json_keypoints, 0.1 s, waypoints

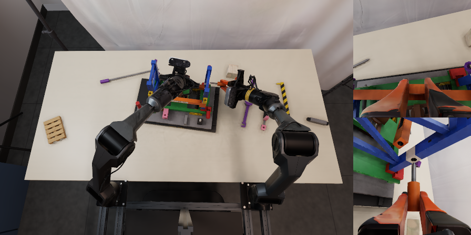R 449 -176 142, 60 62 -51, 70 -10 70, 17. L 468 3 169, 63 -17 -76, -26 -97 0, 18. Camera 2 -3 980, 33 3 -94, 2 -100 -3
{"right": {"points": [377.4, -250.5, 203.4, 436.2, -174.3, 129.5, 461.9, -177.9, 155.3]}, "left": {"points": [392.6, 23.7, 260.1, 463.2, -14.9, 169.1, 473.0, 21.6, 169.0]}}

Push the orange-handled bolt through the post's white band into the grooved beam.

{"right": {"points": [376.8, -250.3, 204.5, 441.3, -175.7, 135.4, 455.3, -177.5, 149.5]}, "left": {"points": [396.0, 26.1, 261.3, 469.9, -1.5, 170.3, 474.4, 18.1, 170.3]}}
